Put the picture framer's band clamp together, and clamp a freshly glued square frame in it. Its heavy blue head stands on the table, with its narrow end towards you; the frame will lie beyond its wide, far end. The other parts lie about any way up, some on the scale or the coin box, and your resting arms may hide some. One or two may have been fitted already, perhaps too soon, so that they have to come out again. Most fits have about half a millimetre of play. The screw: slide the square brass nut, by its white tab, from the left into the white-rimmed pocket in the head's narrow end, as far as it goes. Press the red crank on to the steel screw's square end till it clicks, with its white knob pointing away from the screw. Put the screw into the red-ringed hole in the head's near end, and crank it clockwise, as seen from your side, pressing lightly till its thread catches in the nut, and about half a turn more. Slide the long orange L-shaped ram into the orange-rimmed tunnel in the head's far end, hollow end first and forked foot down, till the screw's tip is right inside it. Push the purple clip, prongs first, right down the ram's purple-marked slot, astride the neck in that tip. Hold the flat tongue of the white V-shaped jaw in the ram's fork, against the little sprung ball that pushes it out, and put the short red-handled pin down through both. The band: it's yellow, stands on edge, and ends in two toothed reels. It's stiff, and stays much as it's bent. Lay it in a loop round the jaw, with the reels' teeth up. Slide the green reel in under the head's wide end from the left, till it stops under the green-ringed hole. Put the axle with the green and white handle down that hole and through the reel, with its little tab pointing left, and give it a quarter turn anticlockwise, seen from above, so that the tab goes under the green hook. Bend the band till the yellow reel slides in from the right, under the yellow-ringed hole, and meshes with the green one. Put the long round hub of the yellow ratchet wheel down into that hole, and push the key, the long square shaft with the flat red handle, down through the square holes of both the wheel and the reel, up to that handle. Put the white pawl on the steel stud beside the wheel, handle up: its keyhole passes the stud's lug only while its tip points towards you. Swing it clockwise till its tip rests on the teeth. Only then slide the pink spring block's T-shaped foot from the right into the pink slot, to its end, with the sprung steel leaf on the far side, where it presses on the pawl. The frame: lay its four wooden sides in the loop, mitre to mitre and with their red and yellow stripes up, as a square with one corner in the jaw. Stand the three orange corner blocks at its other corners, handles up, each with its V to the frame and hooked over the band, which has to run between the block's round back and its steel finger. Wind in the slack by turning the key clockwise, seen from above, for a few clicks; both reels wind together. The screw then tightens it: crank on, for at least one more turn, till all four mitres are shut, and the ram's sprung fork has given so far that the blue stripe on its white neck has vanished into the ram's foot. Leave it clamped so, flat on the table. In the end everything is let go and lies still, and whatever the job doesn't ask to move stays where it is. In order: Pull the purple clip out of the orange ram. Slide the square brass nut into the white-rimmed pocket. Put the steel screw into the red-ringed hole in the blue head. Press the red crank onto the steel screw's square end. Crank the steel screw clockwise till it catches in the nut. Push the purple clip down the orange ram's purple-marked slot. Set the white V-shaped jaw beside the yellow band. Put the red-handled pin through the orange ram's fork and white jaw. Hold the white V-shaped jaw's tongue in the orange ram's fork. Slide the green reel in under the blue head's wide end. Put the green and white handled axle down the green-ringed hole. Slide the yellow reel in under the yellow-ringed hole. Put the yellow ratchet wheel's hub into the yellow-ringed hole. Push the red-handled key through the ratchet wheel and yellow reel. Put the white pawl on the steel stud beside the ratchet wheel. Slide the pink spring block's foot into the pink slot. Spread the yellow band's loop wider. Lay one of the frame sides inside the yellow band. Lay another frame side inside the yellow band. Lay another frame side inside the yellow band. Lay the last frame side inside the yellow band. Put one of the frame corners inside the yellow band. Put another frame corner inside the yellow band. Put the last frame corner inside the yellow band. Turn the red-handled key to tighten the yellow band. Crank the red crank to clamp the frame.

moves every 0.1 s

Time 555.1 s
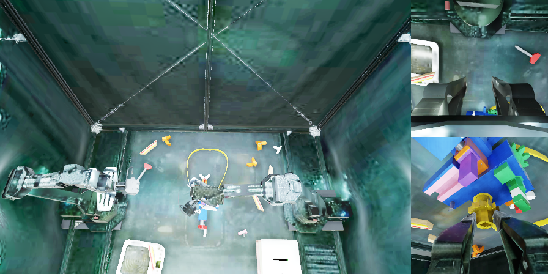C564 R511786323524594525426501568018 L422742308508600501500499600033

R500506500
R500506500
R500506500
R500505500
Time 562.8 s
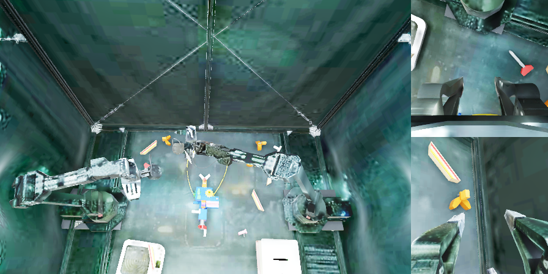C564 R472772384428550549504434575047 L435751318494600498473500596042

R495511506495494511500 L516516524498486504505
R496511503493492512500 L515518527498486504505
R497512502493493511500 L512516527498486503500
R499514501492492510505 L510518528498486503500
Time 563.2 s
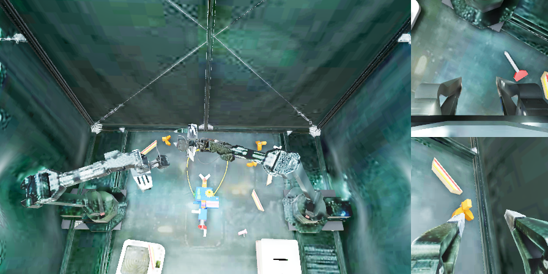C564 R470774386418542540507439579047 L439758327487599494458500591046

R500514498491492510505 L509520529498485504500
R501514497491492509500 L507519528498486504500
R503515495491491508500 L505520529498485503505
R505516493490491508500 L503521530497485503505
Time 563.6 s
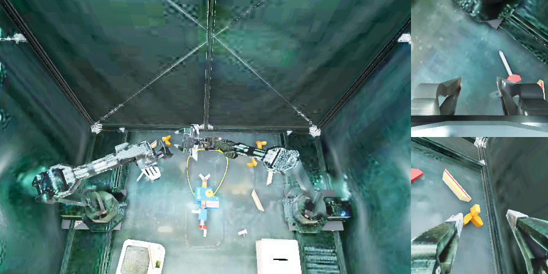C564 R471776385410534526505449586051 L441767337482597487442500582049

R505515493490491507500 L501521529497486503500
R507516492489491506500 L498522529497486503500
R508517490488491506500 L496523529497485503500
R509517490488491506500 L496523529498485503500
